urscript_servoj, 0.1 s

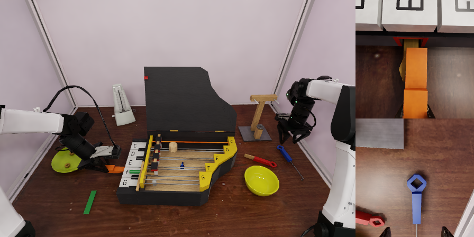R joints -9 120 99 -73 0 -13, 381 -467 72, -6 0 -100, 6 -100 0, 53. L joints -12 100 60 -46 30 81, 283 259 42, -5 -50 -86, -100 6 2, 22. Camera -163 -8 630, 78 -1 -62, -2 -100 -1
servoj([-0.1636, 2.0896, 1.7229, -1.2660, 0.0044, -0.2270]) # right
rq_move(113) # right
servoj([-0.2014, 1.7414, 1.0431, -0.8052, 0.5259, 1.4102]) # left
rq_move(197) # left

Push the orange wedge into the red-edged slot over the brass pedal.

servoj([-0.1631, 2.0916, 1.7291, -1.2659, 0.0038, -0.2259]) # right
rq_move(112) # right
servoj([-0.2215, 1.7357, 1.0345, -0.7653, 0.5198, 1.3769]) # left
rq_move(255) # left
